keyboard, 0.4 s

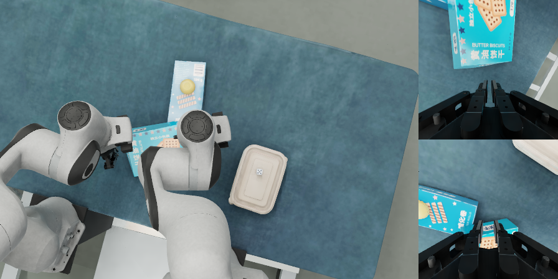R -53 1278 103, -6 100 0, 17 1 -98, 19. L -275 1263 67, 4 98 -18, 17 -18 -97, 8. Camera 1400, -1 100 8, 100 1 0

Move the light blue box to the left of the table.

R> a5 f37 s1 L> d5 f37 x1
